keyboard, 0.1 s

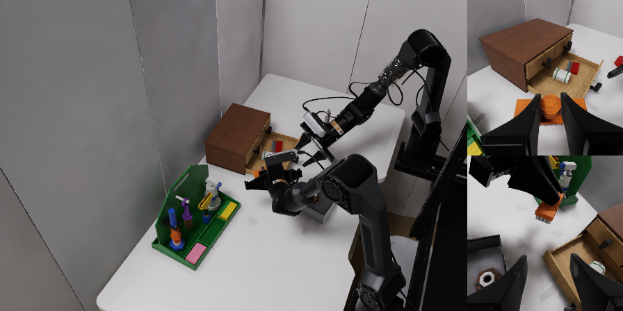R 204 923 902, -77 55 -33, -54 -26 80, 50. L 99 914 845, -15 40 91, 97 -11 21, 22. Camera 1046, 0 71 70, 100 0 0

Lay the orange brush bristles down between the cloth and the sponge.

R> d3 s4 q1 x1 L> a5 f1 s6 q2 x11
